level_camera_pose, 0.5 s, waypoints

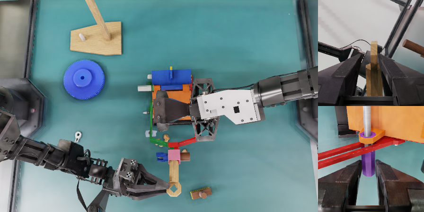R 86 740 155, 5 98 17, -3 -17 99, 14. L -19 662 -44, 97 -11 -22, 2 92 -40, 18. Camera 792, -4 97 22, 100 5 0
R522685289505598517497483599014 L495665239597489478502592460018

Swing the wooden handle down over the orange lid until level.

R522685289505598517497483598000 L493666240597489478501591459017
